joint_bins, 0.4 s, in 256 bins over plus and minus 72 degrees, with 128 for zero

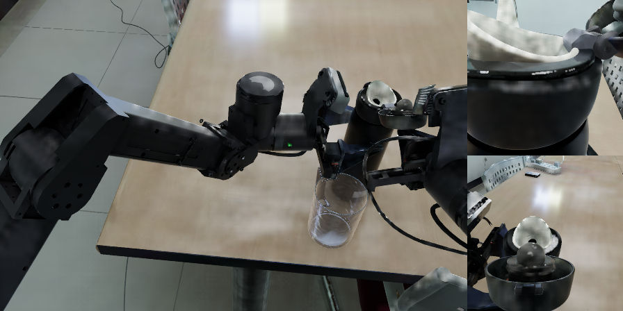R joints 13 58 33 12 -6 -3, 350 -202 212, 91 33 -25, 34 -94 0, 0. L joints -39 137 92 41 39 3, 425 -171 136, 22 -97 -5, -98 -22 1, 65. Camera -62 -50 599, 66 11 -75, 17 -99 0

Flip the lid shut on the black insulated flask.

130 149 166 98 130 128 0 128 128 128 128 128 128 71
